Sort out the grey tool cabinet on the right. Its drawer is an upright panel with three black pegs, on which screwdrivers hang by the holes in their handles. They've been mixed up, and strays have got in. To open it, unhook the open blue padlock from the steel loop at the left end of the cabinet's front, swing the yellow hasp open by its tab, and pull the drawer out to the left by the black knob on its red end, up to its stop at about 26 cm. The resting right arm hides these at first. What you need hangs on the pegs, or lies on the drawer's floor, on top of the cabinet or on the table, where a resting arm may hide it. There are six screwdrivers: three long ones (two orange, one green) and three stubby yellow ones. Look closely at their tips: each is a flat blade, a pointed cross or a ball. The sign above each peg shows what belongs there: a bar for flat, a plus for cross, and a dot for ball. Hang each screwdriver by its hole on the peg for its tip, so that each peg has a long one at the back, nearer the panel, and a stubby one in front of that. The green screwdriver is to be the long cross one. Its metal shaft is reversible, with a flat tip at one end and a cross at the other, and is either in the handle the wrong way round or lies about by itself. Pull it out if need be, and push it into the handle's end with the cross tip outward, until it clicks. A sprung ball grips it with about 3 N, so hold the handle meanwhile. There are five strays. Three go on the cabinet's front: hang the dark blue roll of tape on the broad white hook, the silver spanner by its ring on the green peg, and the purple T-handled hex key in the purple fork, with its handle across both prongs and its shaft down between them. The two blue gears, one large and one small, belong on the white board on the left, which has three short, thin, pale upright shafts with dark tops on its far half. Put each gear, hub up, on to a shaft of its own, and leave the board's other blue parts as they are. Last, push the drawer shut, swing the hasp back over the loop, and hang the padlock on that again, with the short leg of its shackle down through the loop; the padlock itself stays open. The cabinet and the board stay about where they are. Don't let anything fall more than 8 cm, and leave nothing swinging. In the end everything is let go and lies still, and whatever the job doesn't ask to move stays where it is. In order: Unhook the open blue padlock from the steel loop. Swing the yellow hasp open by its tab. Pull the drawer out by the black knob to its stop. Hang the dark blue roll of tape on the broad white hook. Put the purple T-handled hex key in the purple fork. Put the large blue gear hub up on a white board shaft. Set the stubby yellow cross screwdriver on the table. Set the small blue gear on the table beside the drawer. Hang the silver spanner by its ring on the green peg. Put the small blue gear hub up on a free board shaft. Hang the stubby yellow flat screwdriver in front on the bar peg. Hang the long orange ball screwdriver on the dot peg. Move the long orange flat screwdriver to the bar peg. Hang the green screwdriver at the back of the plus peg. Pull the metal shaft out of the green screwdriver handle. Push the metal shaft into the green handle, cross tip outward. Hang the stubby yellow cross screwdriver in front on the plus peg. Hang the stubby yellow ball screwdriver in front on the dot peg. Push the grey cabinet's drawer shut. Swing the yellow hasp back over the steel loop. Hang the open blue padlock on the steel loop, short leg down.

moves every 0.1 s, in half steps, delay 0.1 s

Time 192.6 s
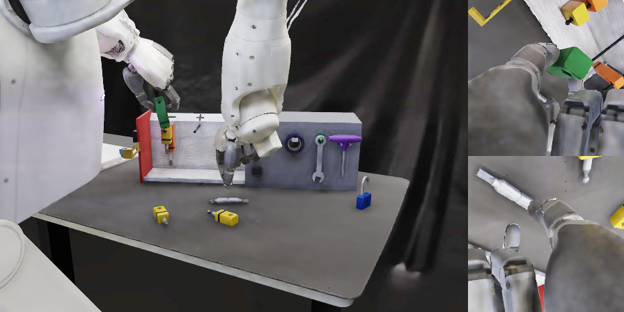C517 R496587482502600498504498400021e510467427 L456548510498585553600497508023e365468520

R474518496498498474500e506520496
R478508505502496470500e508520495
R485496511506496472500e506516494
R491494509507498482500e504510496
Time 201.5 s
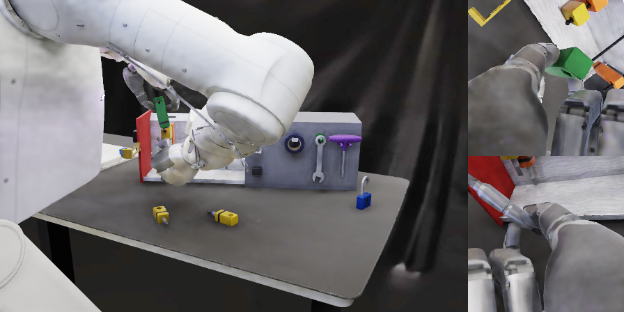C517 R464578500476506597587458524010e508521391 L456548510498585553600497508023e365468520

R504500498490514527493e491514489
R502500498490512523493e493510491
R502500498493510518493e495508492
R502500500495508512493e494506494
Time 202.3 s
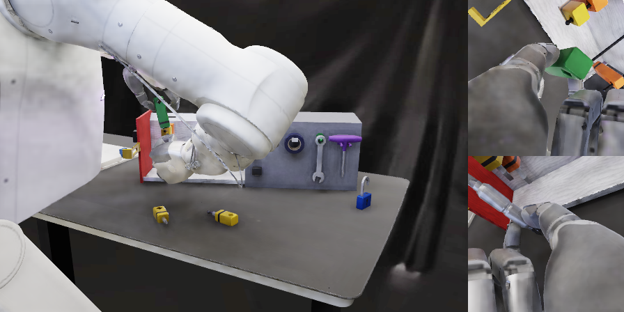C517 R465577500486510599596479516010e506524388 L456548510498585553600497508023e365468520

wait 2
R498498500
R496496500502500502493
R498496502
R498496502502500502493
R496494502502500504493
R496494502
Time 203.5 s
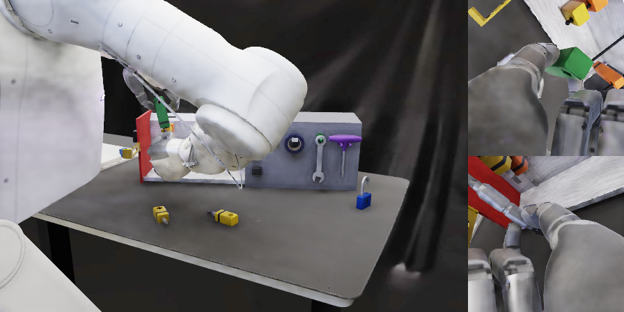C517 R464575501486508599597482516010e506524388 L456548510498585553600497508023e365468520

R500494502
R500494502
R500494502
R498494502
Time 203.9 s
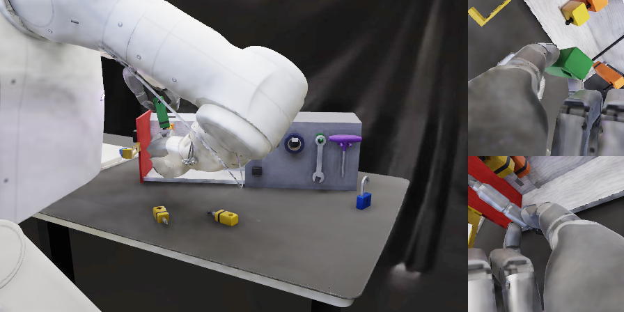C517 R463574501486508599597482516010e506524388 L456548510498585553600497508023e365468520

R498494502
R500494502
R500492502
R500494502
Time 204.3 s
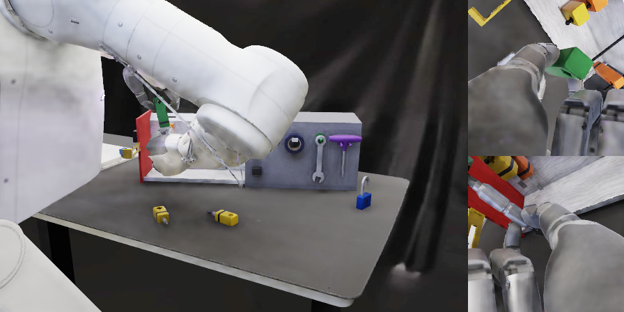C517 R463573501486508599597482516010e506523388 L456548510498585553600497508023e365468520

R500494502
R500494502
R500494502
R498492502
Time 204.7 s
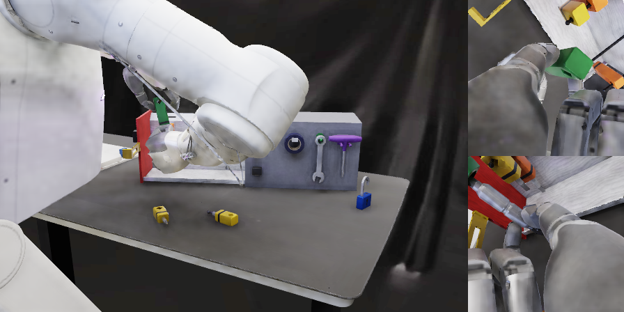C517 R463572502486508599597482516010e506523388 L456548510498585553600497508023e365468520

R498494502
R500494502
R500492504
R500492504
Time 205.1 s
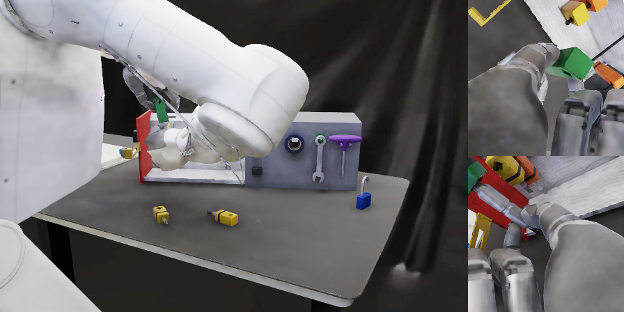C517 R462570502486508599597481516010e507523388 L456548510498585553600497508023e365468520

R498494502
R498494502
R500494502
R498492502
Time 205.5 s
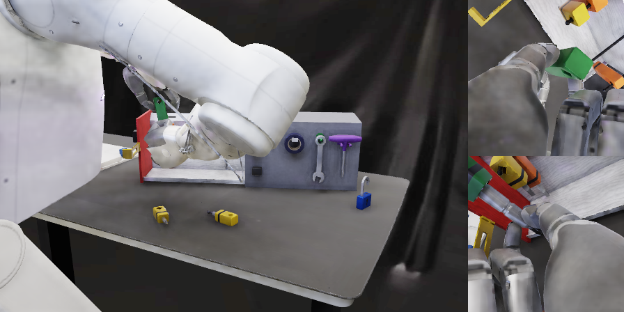C517 R462569503486508599597481515010e507523388 L456548510498585553600497508023e365468520

R498492502
R498492502
R498492502
R498492502
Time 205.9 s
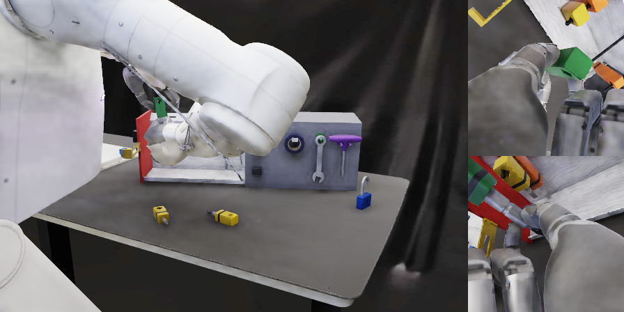C517 R462568503486508599597481515010e507523388 L456548510498585553600497508023e365468520

R498494502
R498494502
R498492502
R498494502
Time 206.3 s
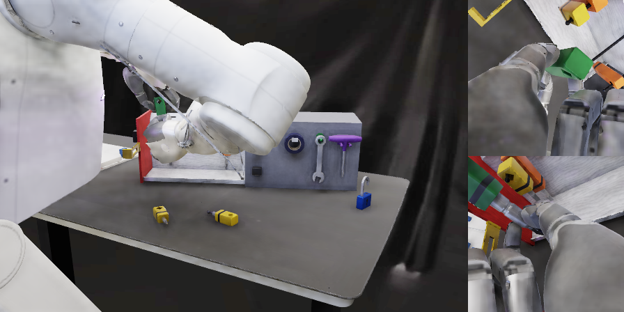C517 R462566504486508599597481515010e507522389 L456548510498585553600497508023e365468520

R498494502
R498492502
R498492502
R498494502
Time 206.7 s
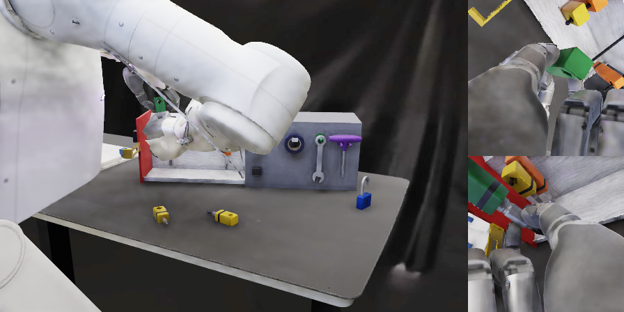C517 R461565504486508599597481515010e507522389 L456548510498585553600497508023e365468520

R498494502
R498494502
R498494502
R498492502
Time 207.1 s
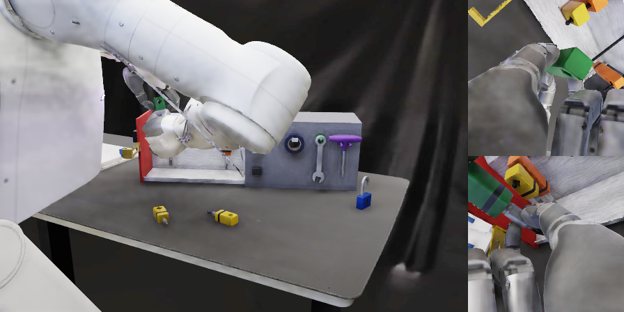C517 R461564504486508599597481515010e507522389 L456548510498585553600497508023e365468520

R498492502
R498494502
R498496502
R498496502
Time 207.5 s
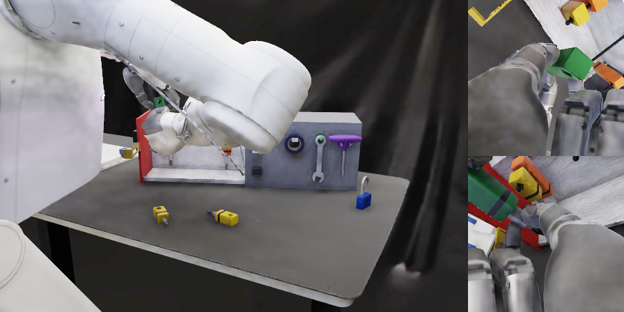C517 R461563505486508599597481515010e507522389 L456548510498585553600497508023e365468520

R498494502
R498492502
R496492502
R496494502
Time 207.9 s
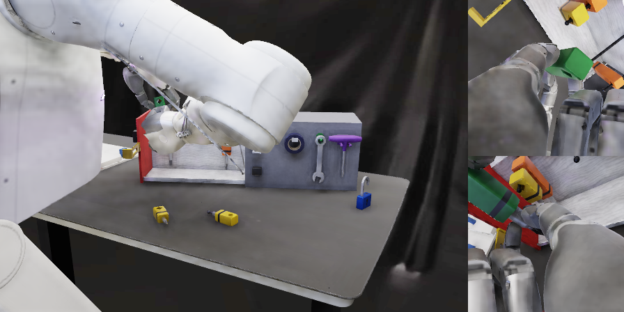C517 R461562505486509599597481515010e507522389 L456548510498585553600497508023e365468520

R500500500
R500500500500500500493
hold
hold
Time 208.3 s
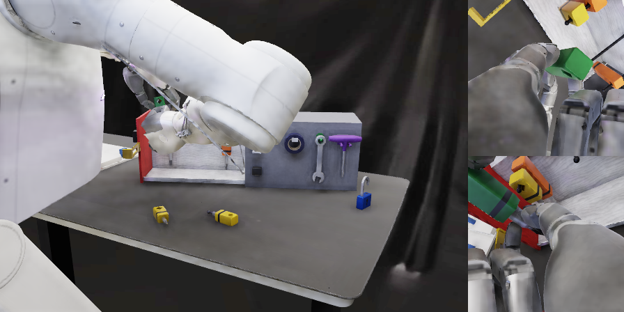C517 R461562505486509599597481515010e507522389 L456548510498585553600497508023e365468520

hold
R498498500500500500521
R500498500500500500521
R500498500500500500514
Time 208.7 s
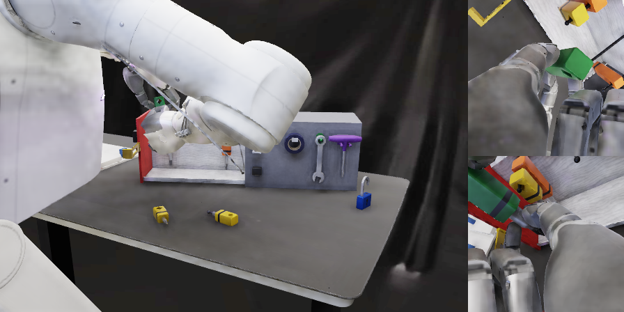C517 R460562505486509599597481515024e507522389 L456548510498585553600497508023e365468520

hold
hold
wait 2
R503500488
R503500478
